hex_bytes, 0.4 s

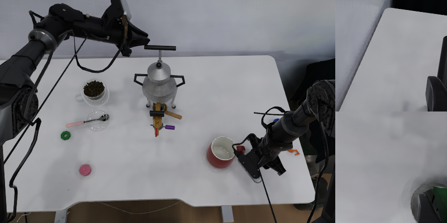R 310 811 273, 13 99 6, -54 2 84, 23. L -62 532 534, 83 50 26, 30 -1 -95, 9. Camera 850, 1 87 49, 100 -1 0

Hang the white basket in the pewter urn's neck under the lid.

8038017FE80E7F87F9DBC800800800800800800E73
